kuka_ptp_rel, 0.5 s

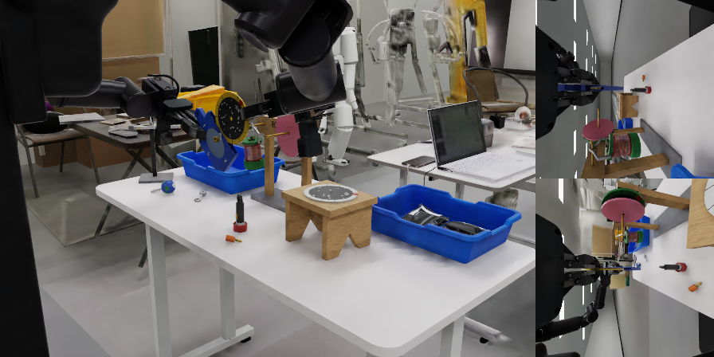R joints -36 -60 67 -95 136 16 -48, 366 -83 310, -1 95 -30, -100 -1 0, 4. L joints -4 18 -2 -83 179 8 87, 365 89 235, 1 -95 -31, 100 1 0, 12. Camera -436 -1059 540, 64 71 -30, 75 -67 -1

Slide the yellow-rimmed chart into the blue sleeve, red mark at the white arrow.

R: PTP_REL {A1 0.54, A2 4.30, A3 1.04, A4 2.97, A5 2.37, A6 0.29, A7 1.62}
R: GRIP(0.0)
L: PTP_REL {A1 -0.01, A2 0.01, A3 0.00, A4 0.01, A5 0.00, A6 -0.03, A7 0.06}
L: GRIP(0.0)
